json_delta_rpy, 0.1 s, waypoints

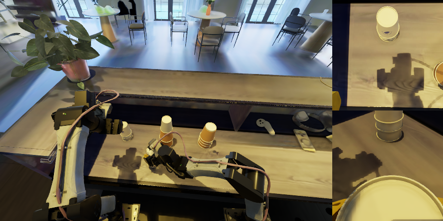R 273 171 100, 56 70 -45, 78 -63 0, 68. L 278 354 304, 48 1 -88, 1 -100 0, 94. Camera -80 76 811, 69 2 -73, 4 -100 1

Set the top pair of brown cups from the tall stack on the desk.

{"right": {"position": {"x": 1.1, "y": 0.4, "z": -0.4}, "rotation": {"roll": -0.3, "pitch": -0.6, "yaw": -0.6}, "grip": 0.68}}
